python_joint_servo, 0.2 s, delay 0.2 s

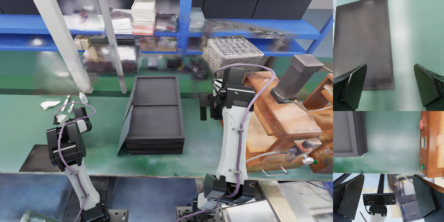R joints -12 86 115 -85 -5 -10, 292 -268 335, 56 -4 -83, -4 -100 2, 87. L joints 20 121 77 -13 -56 -39, 383 482 50, 1 88 -47, 97 -11 -20, 86. Camera -126 -49 865, 66 -3 -75, -4 -100 1
right.servo_j([-0.215, 1.509, 2.009, -1.481, -0.082, -0.168])
right.gripper.move(0.087)
left.servo_j([0.343, 2.114, 1.337, -0.219, -0.983, -0.682])
left.gripper.move(0.086)

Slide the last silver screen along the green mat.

left.servo_j([0.363, 2.159, 1.294, -0.129, -1.036, -0.701])
left.gripper.move(0.087)
